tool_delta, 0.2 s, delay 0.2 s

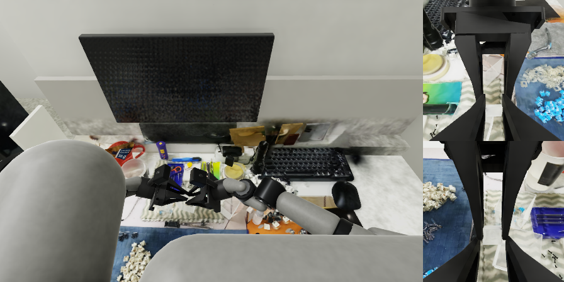R -69 592 303, -86 51 1, 1 -1 100, 25. L -85 573 302, 91 41 -1, -1 1 -100, 16. Base. Camera 715, 0 74 68, 100 0 0

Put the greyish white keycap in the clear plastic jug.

R493500469498500499501 L500500500500500500484 B500500500
